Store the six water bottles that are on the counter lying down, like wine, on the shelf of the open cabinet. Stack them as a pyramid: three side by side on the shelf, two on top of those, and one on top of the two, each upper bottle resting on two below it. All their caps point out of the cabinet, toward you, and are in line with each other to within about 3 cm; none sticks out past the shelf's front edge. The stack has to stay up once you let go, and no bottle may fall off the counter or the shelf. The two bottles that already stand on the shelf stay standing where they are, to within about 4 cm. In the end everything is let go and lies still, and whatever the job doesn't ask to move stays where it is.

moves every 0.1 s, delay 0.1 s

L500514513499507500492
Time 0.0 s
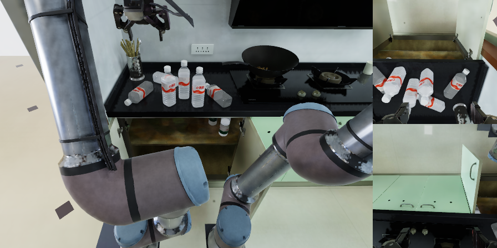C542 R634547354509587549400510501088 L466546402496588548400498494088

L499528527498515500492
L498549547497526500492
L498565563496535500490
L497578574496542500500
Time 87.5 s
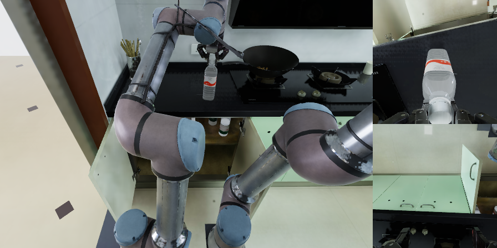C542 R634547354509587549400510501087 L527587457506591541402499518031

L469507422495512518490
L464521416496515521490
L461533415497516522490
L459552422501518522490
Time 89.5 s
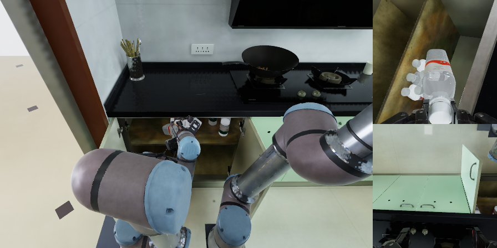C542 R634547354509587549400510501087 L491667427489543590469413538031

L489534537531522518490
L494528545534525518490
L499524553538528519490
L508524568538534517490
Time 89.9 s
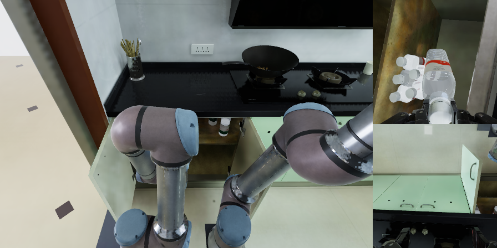C542 R634547354509587549400510501087 L490674438503520598486403520031

L516524582537539515490
L517529583527535511490
L515534580518530507490
L510534566510520504490
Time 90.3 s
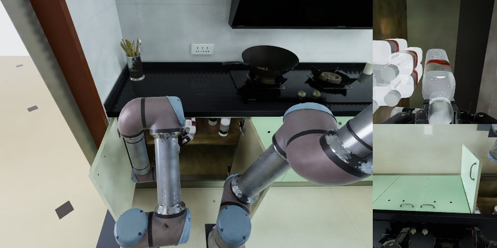C542 R634547354509587549400510501087 L494680459530497595499400497031

L505531554505512502490
L502523537502506501490
L501515523501503501490
L500508513
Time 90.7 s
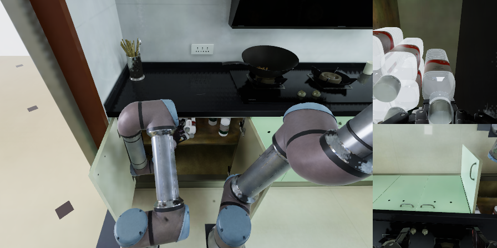C542 R634547354509587549400510501087 L494686469538495593500400495031

L500504506
L500502503
hold
hold
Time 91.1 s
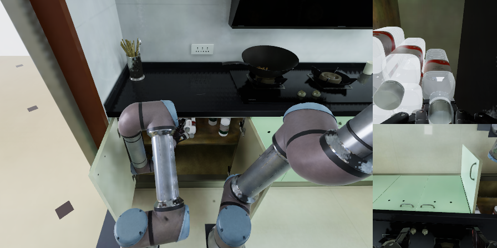C542 R634547354509587549400510501087 L494686470538495592500400494031

hold
hold
hold
L500501499500500500517
L500503499500500500517
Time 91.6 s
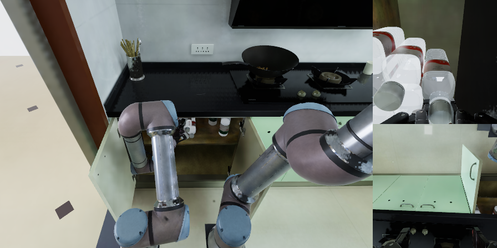C542 R634547354509587549400510501087 L494687470538495592500400494031

L500503499500500500517
L500502499500500500517
L500502495499500500511
L500501490
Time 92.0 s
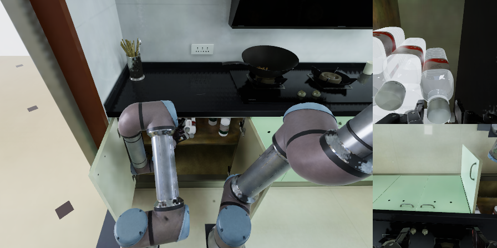C542 R634547354509587549400510501087 L494687470538495592500400494048

L500501478
L501500467
L501499454
L501499445
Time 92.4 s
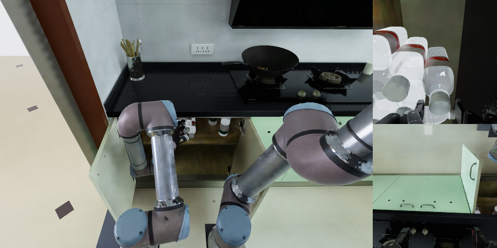C542 R634547354509587549400510501087 L494688464538496592500400495048

L501498441501500500537
L501498441501500500537
L501499450500500500537
L501500459500500499536
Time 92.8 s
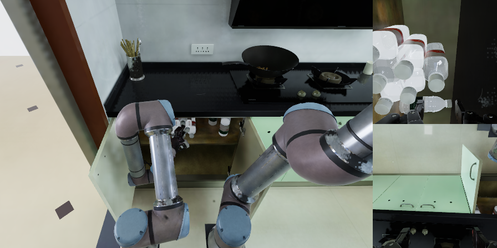C542 R634547354509587549400510501087 L495687451538495592501400494064

L501500473500500499521
L501500484500500499505
L501500491
L501500496
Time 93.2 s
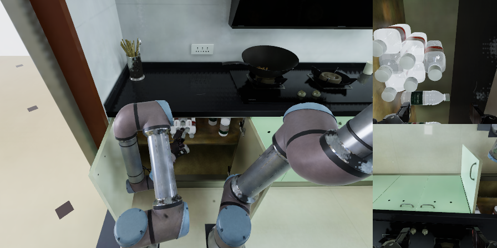C542 R634547354509587549400510501087 L495687444538494592500400494085

L500500498
hold
hold
hold
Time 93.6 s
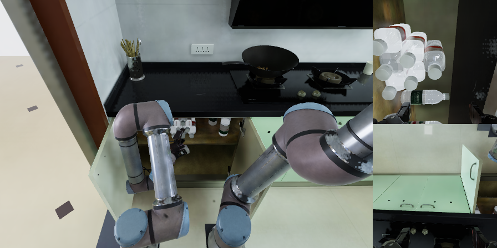C542 R634547354509587549400510501087 L495687444538494592500400494085

hold
hold
hold
hold
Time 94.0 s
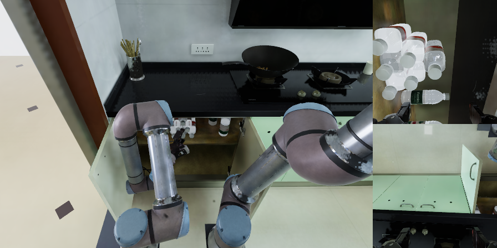C542 R634547354509587549400510501087 L495687444538494592500400494085

hold
hold
hold
hold
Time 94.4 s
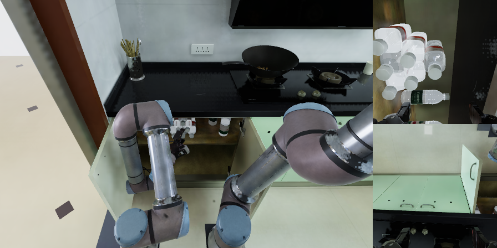C542 R634547354509587549400510501087 L495687444538495592500400494085

hold
hold
hold
hold
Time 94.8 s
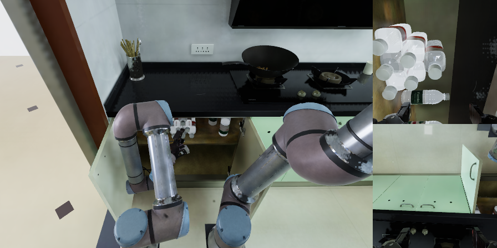C542 R634547354509587549400510501087 L495687444538495592500400494085

done
